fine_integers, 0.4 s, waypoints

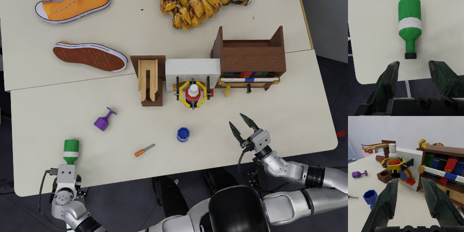R 263 -105 205, 91 41 -9, 41 -91 0, 38. L 214 465 62, 54 9 -84, -23 -94 -25, 50. Camera 140 118 1106, 19 -4 -98, -21 -98 0
26284,-10541,20477,-20798,-4480,-19102,3796,21434,46537,6225,-28144,4446,-8013,5012

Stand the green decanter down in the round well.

26276,-10532,20475,-20800,-4471,-19072,3910,21056,47048,6060,-28158,4164,-7922,5056
